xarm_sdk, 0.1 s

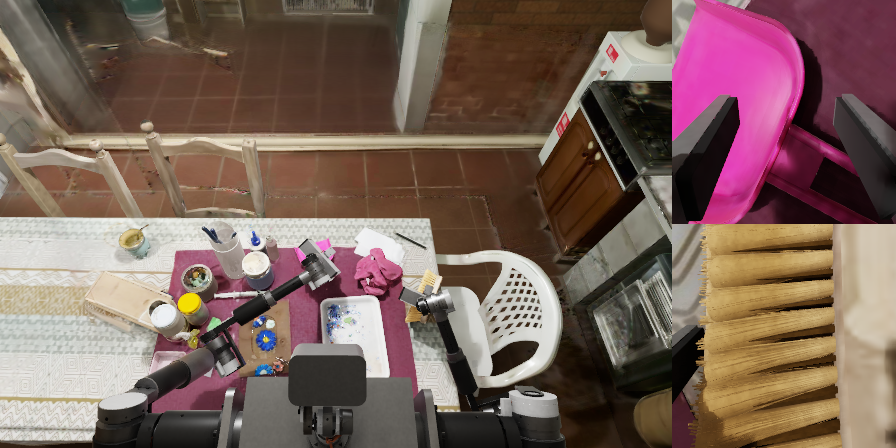R 482 -323 41, 45 -23 -86, -45 -89 0, 68. L 626 27 66, 49 -14 -86, -69 -67 -28, 38. Camera -85 -9 1349, 56 0 -83, 0 -100 0
right.set_servo_cartesian([482.1, -323.0, 41.5, -179.9, -30.3, -26.8])
right.set_gripper_position(708)
left.set_servo_cartesian([626.0, 26.9, 66.2, -161.8, -24.7, -53.8])
left.set_gripper_position(394)

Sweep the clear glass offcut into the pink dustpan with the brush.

right.set_servo_cartesian([482.0, -323.0, 41.4, -179.8, -30.2, -26.8])
right.set_gripper_position(591)
left.set_servo_cartesian([623.5, 28.4, 67.5, -160.5, -28.9, -47.4])
left.set_gripper_position(456)
